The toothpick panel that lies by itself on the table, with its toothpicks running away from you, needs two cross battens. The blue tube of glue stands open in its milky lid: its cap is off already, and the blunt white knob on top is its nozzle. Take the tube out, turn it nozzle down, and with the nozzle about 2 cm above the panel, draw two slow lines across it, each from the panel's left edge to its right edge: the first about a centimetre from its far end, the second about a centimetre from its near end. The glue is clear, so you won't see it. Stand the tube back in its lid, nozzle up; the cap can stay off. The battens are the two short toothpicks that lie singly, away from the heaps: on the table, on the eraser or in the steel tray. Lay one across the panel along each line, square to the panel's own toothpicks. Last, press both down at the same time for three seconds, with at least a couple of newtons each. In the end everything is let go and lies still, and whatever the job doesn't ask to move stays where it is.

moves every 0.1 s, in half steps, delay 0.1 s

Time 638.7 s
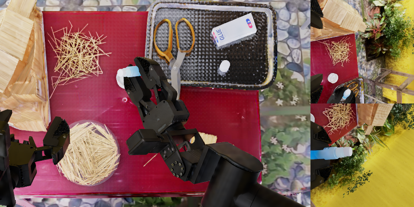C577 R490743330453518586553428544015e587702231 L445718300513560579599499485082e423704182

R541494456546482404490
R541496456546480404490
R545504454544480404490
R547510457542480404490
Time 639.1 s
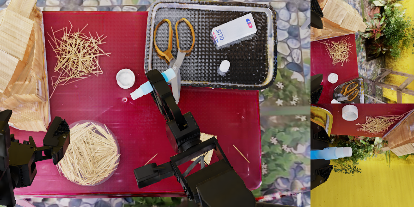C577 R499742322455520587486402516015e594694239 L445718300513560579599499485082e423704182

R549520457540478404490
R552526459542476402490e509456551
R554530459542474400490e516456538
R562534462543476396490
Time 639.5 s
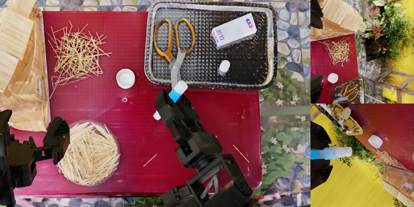C577 R507744313456524587429432483015e596686249 L445718300513560579599499485082e423704182

R563530472540478406490
R554522481534482421490
R531510487521490450490
R515502491513494471490
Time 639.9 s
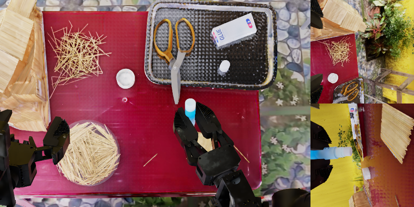C577 R517750307459527587409490461015e600678254 L445718300513560579599499485082e423704182

R506498497505496486490
R506498501e509498493
Re507502491
hold
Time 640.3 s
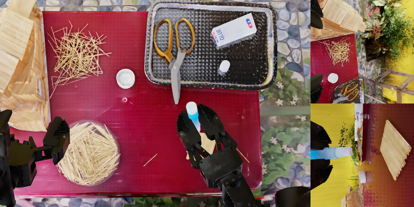C577 R519750306460528587409501458015e601676255 L445718300513560579599499485082e423704182

hold
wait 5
R494520503
R489540507
R491544505
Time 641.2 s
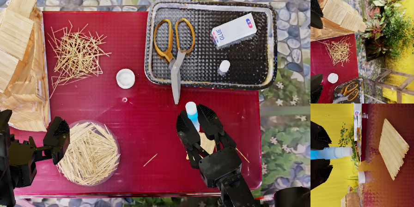C577 R518752307460528587409500458015e601677254 L445718300513560579599499485082e423704182

R500538504
R506522501
R510508499
R510500499
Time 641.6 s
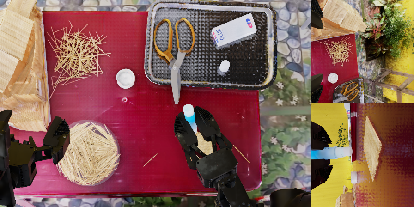C577 R518758307460528587409500458015e598681253 L445718300513560579599499485082e423704182

R512500497
R511500495
R511500495
R510502497
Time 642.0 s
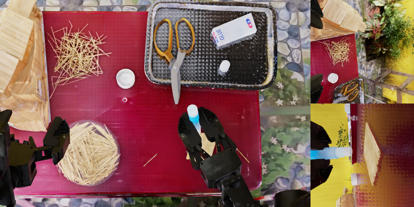C577 R520758306460528587409501458015e599681252 L445718300513560579599499485082e423704182

R510502497
R511502495
R513502495
R513502495
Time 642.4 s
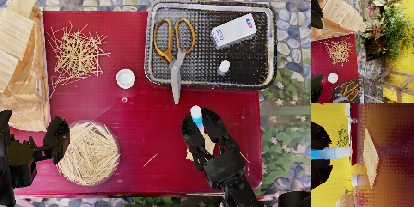C577 R522758306460528587409500458015e600681252 L445718300513560579599499485082e423704182

R511500495
R511500495
R511500495
R510500497
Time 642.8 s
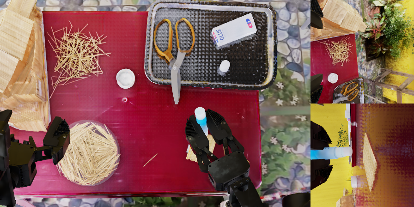C577 R524758305460528587409501458015e601680251 L445718300513560579599499485082e423704182

R511500495
R511502495e509502487
R511502495e509502487
R510500497
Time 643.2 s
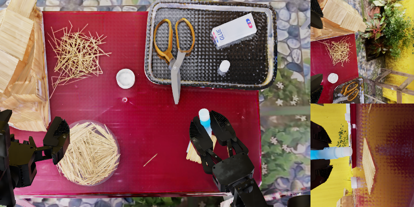C577 R526758304460528587409501458015e603680250 L445718300513560579599499485082e423704182

R510498499
R510500497
R510500497
R511502495
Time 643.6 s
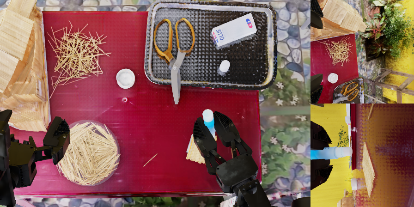C577 R528758304460528587409500458015e604679249 L445718300513560579599499485082e423704182

R513502495
R513502495
R512502497
R512502497
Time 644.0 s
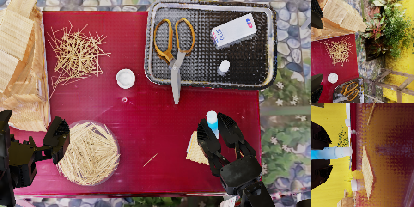C577 R530758303460528587409500458015e605679248 L445718300513560579599499485082e423704182

R511502495
R506496497
R502490498
R494462499
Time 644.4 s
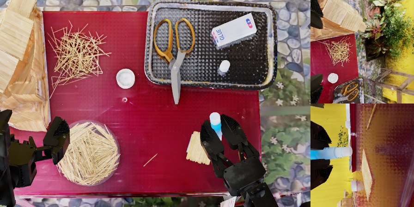C577 R532757302460528587409500458015e607678247 L445718300513560579599499485082e423704182

R488438497
R457448486
R432470475
R419492470e467534505
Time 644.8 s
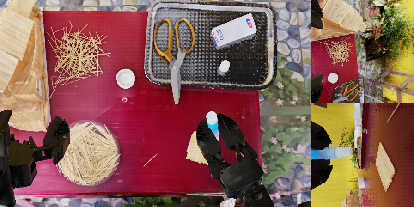C577 R529750301461528588409501459015e609674248 L445718300513560579599499485082e423704182

R421506470e462544500
R448538477
R471558489
R498552498
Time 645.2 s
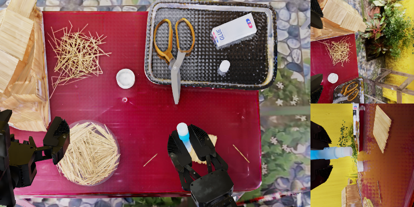C577 R514752295459528587409500458015e601682249 L445718300513560579599499485082e423704182

R500530500
R506512501
R508504499
R510500497
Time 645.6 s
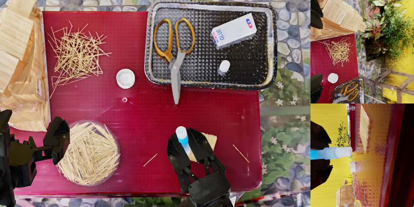C577 R514758295460528587409500458015e598686248 L445718300513560579599499485082e423704182

R510500497
R511500495
R511502495
R511502495
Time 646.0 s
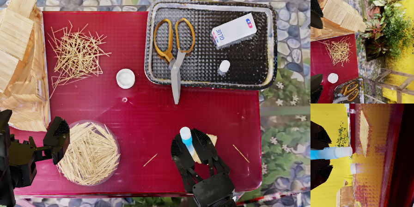C577 R516758294460528587409500458015e600685247 L445718300513560579599499485082e423704182

R511502495
R510502497
R511502495
R511500495
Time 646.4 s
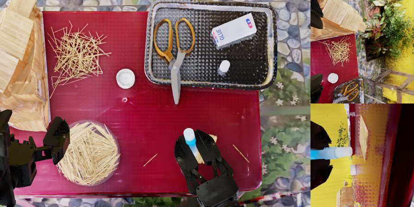C577 R518758294460528587409500458015e601685246 L445718300513560579599499485082e423704182

R513502495
R511500495
R511500495
R511502495
